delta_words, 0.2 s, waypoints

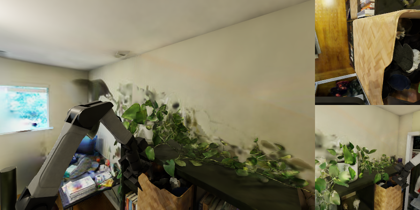R -36 448 627, 27 93 27, 64 -38 67, 74. Camera 417, 0 6 100, 100 -4 0

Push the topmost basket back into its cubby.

R left 4 down 12 near 3 tipaway 2 tipright 2 close 1
